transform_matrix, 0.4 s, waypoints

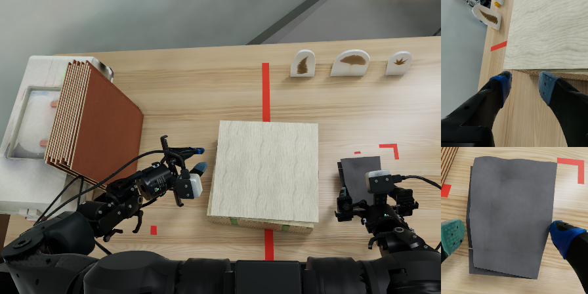R 248 -228 47, 74 6 -67, 11 -99 3, 83. L 300 134 134, 57 -70 -43, -67 -9 -73, 29. Camera 1 5 928, 37 10 -92, 2 -99 -11
right matrix: 0.661 0.110 0.742 0.248 0.093 -0.994 0.064 -0.228 0.744 0.026 -0.667 0.047; gripper: 0.083
left matrix: -0.472 -0.672 0.571 0.300 -0.710 -0.094 -0.697 0.134 0.522 -0.735 -0.433 0.134; gripper: 0.029

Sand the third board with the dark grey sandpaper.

right matrix: 0.672 0.057 0.738 0.255 0.063 -0.998 0.019 -0.238 0.738 0.034 -0.674 0.009; gripper: 0.054
left matrix: -0.655 -0.481 0.583 0.261 -0.680 0.039 -0.732 0.147 0.329 -0.876 -0.352 0.132; gripper: 0.038
